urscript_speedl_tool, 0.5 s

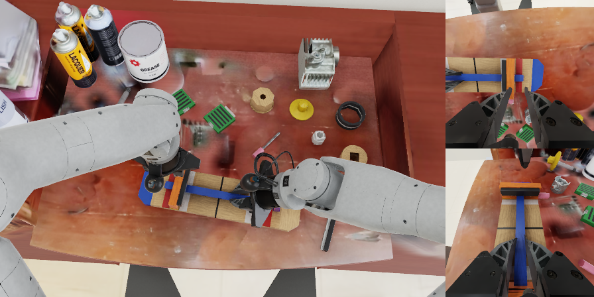R 22 925 255, -64 76 12, 19 0 98, 18. L -119 866 290, 0 100 0, -99 0 16, 30. Camera 972, 0 93 38, 100 0 0

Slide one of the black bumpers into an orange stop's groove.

speedl(in_tool([-0.013, 0.049, -0.005, -0.01, 0.00, 0.03]), a=5) # right
rq_move(255) # right
speedl(in_tool([-0.004, -0.001, -0.002, 0.00, -0.01, 0.00]), a=5) # left
rq_move(160) # left
